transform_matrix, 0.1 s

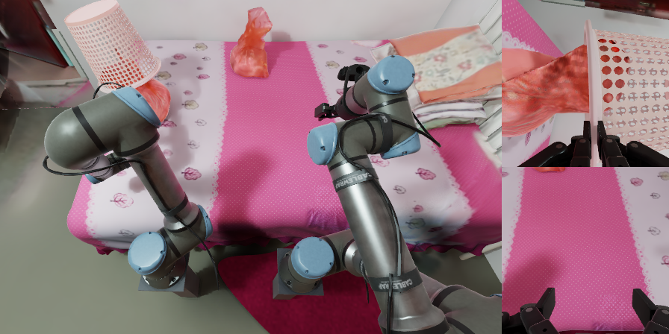R 371 -311 969, 50 1 -87, -2 -100 -2, 88. L 636 459 830, 96 27 -9, 3 20 98, 10. Camera -195 -45 1527, 56 -1 -83, 2 -100 3
right matrix: 0.867 -0.016 0.498 0.371 -0.023 -1.000 0.009 -0.311 0.498 -0.020 -0.867 0.969; gripper: 0.088
left matrix: -0.279 0.033 0.960 0.636 0.942 0.202 0.267 0.459 -0.185 0.979 -0.088 0.830; gripper: 0.010

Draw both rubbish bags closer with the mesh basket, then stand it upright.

left matrix: -0.282 -0.011 0.959 0.638 0.950 0.139 0.281 0.463 -0.136 0.990 -0.028 0.879; gripper: 0.000
